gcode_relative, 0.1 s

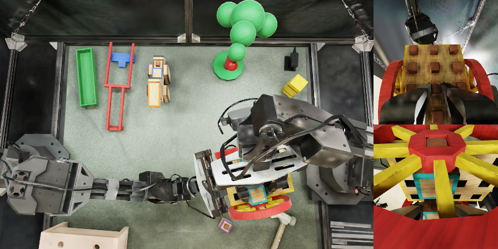R -42 -132 347, -51 -13 -85, 24 -97 1, 31. L -12 -121 302, 23 -72 66, 96 29 -2, 12. Camera 14 -3 861, 15 1 -99, 1 -100 0

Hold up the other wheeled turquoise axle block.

T1 G91 G1 X-0.3 Y-0.1 Z0.8 A0.0 B0.0 C0.0 S0.0
T2 G91 G1 X0.0 Y0.0 Z0.0 A0.0 B0.0 C0.0 S0.0
